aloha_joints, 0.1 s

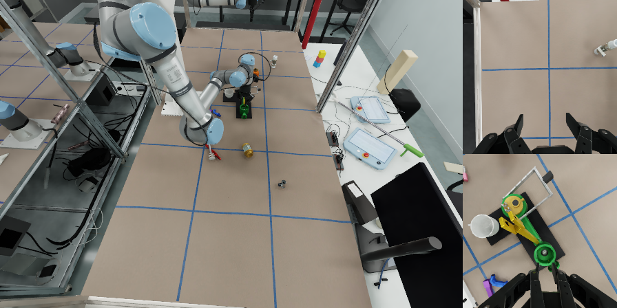R joints 32 -48 94 -96 112 5, 440 -82 102, 0 0 -100, 86 -51 0, 31. L joints -93 -89 -95 -85 -135 3, 478 843 246, 0 4 -100, -2 -100 -4, 87. Camera 402 -1118 1009, -2 56 -83, 100 6 1
[-1.617, -1.556, -1.662, -1.477, -2.351, 0.052, 1.00, 0.560, -0.839, 1.637, -1.672, 1.946, 0.094, 0.36]

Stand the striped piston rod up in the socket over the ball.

[-1.617, -1.556, -1.662, -1.477, -2.351, 0.052, 0.99, 0.563, -0.835, 1.639, -1.674, 1.947, 0.093, 0.36]
